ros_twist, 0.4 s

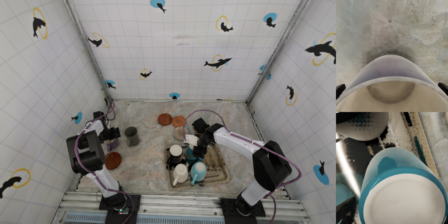R 271 -92 80, 11 22 -97, 97 -23 6, 84. L 344 444 55, 25 7 -97, 41 -91 4, 95. Camera -124 46 864, 66 3 -75, 4 -100 -1

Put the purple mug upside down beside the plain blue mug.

right_twist: {linear: {x: 0.021, y: 0.049, z: 0.154}, angular: {x: 0.80, y: -0.17, z: -0.75}}
right_gripper: {position: 0.083}
left_twist: {linear: {x: -0.002, y: 0.000, z: 0.004}, angular: {x: 0.00, y: 0.00, z: 0.00}}
left_gripper: {position: 0.045}
